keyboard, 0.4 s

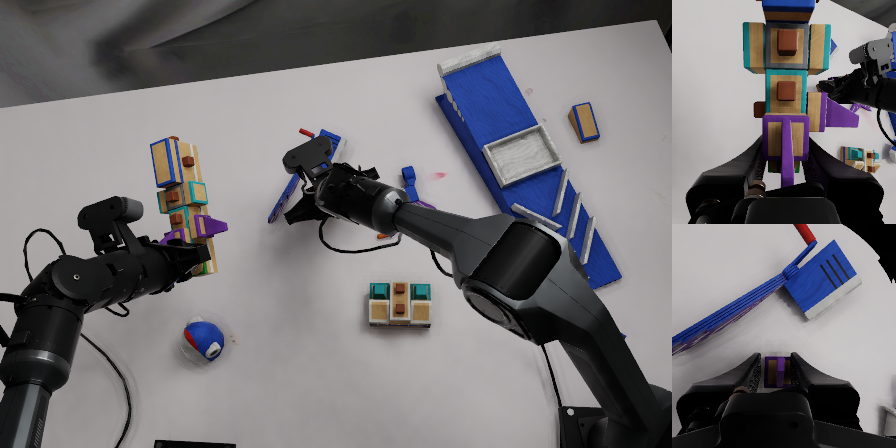R -99 810 424, -23 87 43, 88 0 47, 28. L -273 663 266, 29 80 52, 93 -37 5, 31. Camera 843, -9 91 41, 99 10 0

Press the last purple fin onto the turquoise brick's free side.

R> x28 L> x31
